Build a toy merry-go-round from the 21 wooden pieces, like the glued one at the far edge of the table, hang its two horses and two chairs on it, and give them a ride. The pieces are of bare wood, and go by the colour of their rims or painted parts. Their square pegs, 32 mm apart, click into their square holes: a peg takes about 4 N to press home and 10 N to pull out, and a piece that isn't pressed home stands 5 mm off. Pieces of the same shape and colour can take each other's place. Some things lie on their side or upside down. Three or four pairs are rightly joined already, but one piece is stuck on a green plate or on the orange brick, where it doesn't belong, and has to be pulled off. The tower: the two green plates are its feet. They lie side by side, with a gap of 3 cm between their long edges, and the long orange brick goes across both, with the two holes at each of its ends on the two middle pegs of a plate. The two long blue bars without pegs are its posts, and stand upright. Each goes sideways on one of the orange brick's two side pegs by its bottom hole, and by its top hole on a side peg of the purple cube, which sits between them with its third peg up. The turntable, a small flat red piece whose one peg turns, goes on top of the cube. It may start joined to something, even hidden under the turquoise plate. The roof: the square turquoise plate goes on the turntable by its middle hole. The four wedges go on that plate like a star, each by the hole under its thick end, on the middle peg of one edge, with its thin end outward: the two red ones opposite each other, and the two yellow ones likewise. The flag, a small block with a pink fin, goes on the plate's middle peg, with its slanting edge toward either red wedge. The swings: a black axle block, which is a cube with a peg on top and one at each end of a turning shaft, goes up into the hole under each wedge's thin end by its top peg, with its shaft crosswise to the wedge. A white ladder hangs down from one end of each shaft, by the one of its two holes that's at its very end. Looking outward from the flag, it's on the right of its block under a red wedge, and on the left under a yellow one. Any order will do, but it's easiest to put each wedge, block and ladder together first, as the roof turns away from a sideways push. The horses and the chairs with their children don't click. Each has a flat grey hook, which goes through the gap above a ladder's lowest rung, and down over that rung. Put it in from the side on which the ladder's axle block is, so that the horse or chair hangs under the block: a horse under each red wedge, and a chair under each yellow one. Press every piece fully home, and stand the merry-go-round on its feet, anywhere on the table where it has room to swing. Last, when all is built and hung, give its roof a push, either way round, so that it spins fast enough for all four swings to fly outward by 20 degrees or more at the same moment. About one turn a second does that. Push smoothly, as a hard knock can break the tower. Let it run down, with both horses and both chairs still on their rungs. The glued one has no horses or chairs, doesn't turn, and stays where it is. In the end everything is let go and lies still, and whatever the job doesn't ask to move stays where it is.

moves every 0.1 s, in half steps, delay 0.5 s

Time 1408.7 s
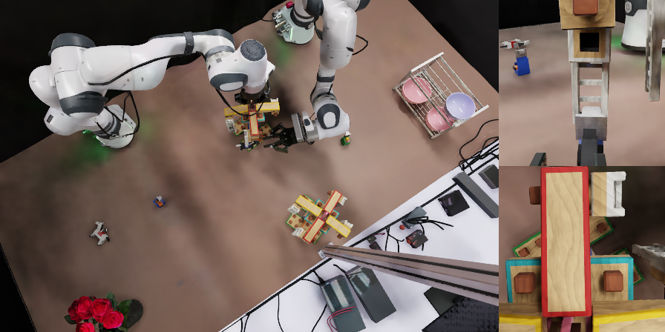C577 R498767374500600501599500511006e382677353 L512804348405526484485505599031e567698439

L541474524505502493537
L555462524506502490535
L566456525507500487522
L580456527509498487509
L589462530511498486500
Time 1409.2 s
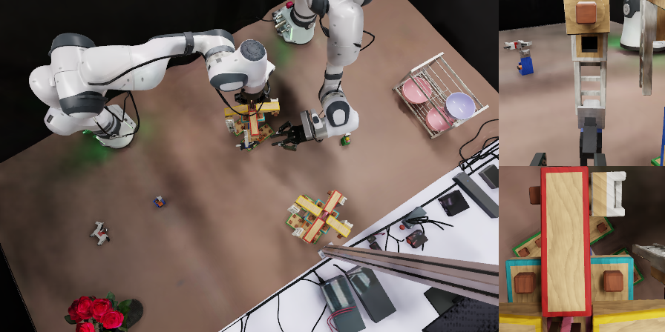C577 R498767374500600501599500511006e382677353 L520802349405526484485505599032e570696441

L594470531512498487500
L596478530512498487500
L596486530512498487500
L597490528512498487500
L596492526511498486500e529486521
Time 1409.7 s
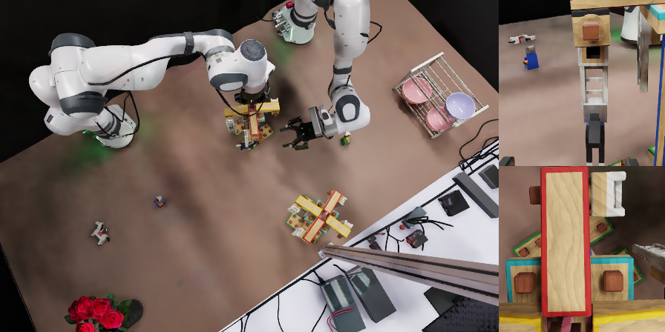C577 R498767374500600501599500511006e382677353 L530795350406531483485506599068e571691445

L597494523511498486500e529488521
L597494521511498486500
L597496516511498486500
L597498514512498487500
L598500513512498487500
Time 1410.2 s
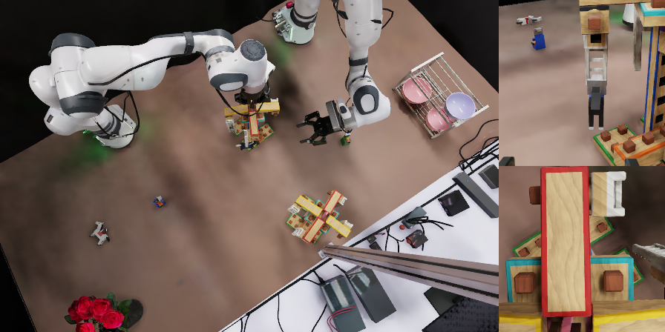C577 R498767374500600501599500511006e382677353 L548791353409538482483505598068e575687450

L601504514512498487500
L603508513511498486500
L602514512511498486500
L602520512511498486500
L601528510512498487500
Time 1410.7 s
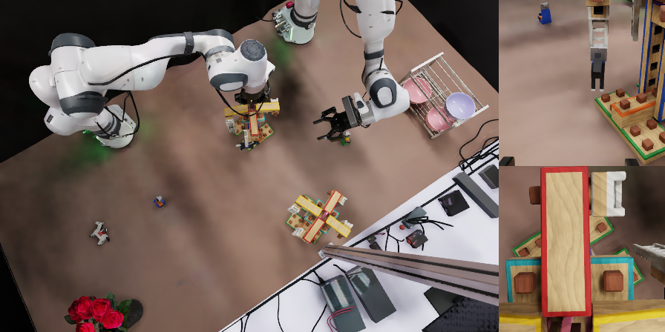C577 R498767373500600501599500510006e382677353 L566790355413545481481505598068e580685453

L601536510512498487500
L600546508513500487500
L599554506513500487500
L597560505513500487500
L594566504512500487500
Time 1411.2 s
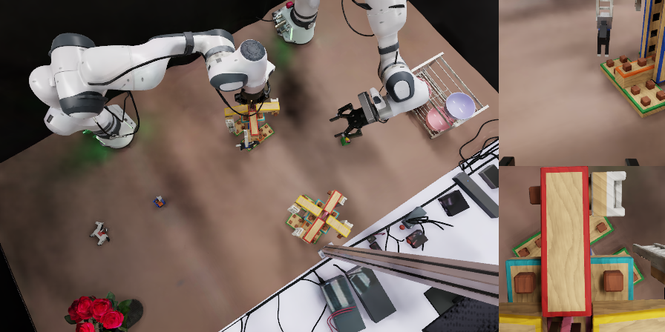C577 R498767373500600501599500510006e382677353 L583789358417552480479505598068e584686454

L589574507512500487500
L584580507511500486500
L577586506511500486500
L569588504508502485500e534554474
L554572500507502487500e528544479
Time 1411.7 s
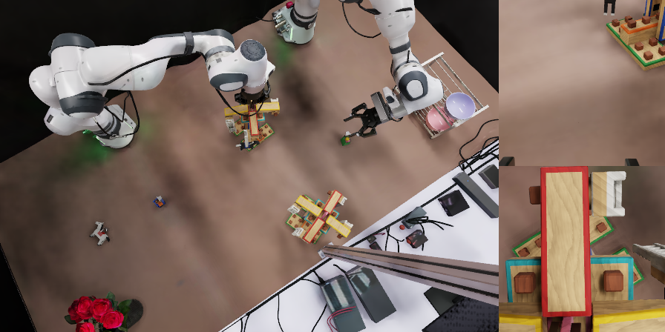C577 R498767373500600501599500510006e382677353 L600795360422559479477504597068e588690452

L544568498505502488500
L536560496504502489500
L533558495503502487500
L525546496502502490500
L523542497503502492500
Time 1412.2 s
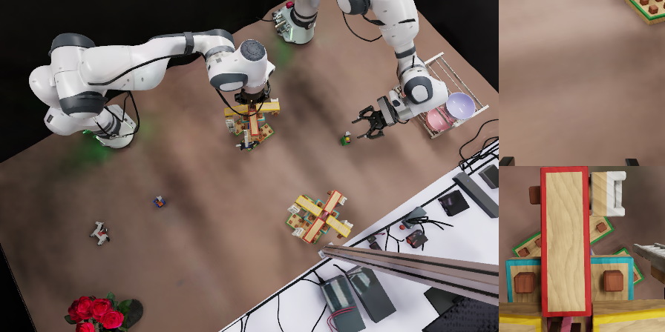C577 R498767373500600501599500510006e382677353 L612806362426564480475500597068e593697448

L521538498503502492500
L523538497503502492500
L523540497503502492500
L521536496503502492500
L521536496503502492500
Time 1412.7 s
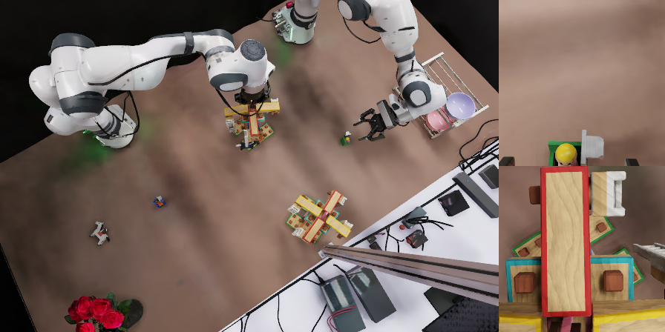C577 R498767373500600501599500510006e382677353 L616814362428567481474500597068e595701446

L521536496503504492500
L519534497503504492500
L519530497503504492500
L517526498501502493500
L515524499502502495500
